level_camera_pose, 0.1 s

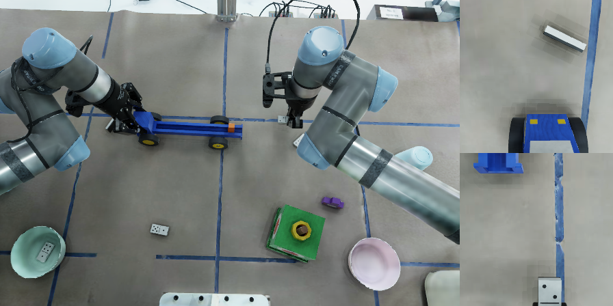R 183 763 386, 1 100 0, 4 0 100, 22. L -227 735 360, 34 94 -3, 3 2 100, 47. Camera 807, 1 94 35, 100 -1 0
R546691347501600500504500600022 L443684340534594497503502600047

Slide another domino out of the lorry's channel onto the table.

R551692349502600500504500600000 L443684340534594497503502600006
